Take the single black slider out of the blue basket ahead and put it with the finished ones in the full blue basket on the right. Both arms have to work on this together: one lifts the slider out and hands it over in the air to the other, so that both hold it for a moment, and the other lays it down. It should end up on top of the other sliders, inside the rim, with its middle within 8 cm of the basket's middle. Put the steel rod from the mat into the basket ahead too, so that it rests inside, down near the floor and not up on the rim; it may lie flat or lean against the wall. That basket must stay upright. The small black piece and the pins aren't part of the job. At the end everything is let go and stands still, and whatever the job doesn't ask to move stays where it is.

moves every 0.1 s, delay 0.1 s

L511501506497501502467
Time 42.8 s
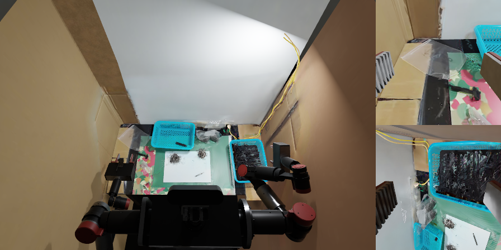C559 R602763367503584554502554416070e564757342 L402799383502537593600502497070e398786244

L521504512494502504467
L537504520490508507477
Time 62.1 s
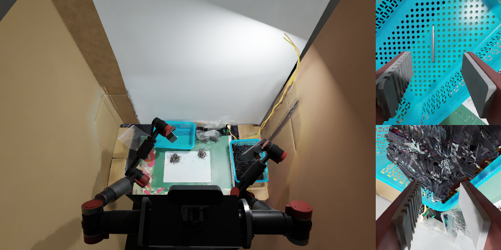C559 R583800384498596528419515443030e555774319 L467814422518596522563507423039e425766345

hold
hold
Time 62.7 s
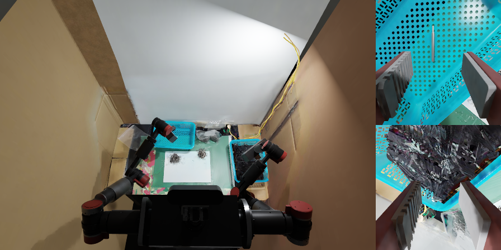C559 R583800384498596528419515443030e555774319 L467814422517596522563507423039e425766345

done
